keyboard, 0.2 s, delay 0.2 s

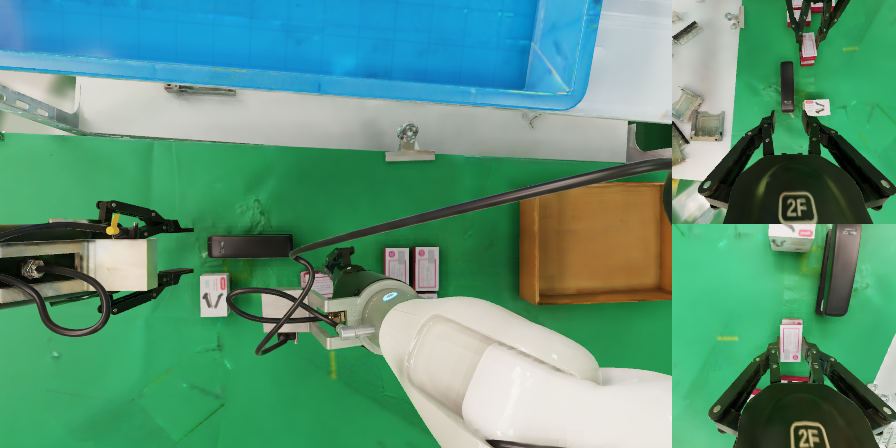R 47 648 -96, -17 98 -1, -7 0 100, 35. L -142 583 -40, 53 85 0, 1 0 -100, 46. Camera 679, 9 100 -1, 100 -9 0

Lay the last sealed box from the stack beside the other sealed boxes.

R> d8 r1 s5 q8 x7
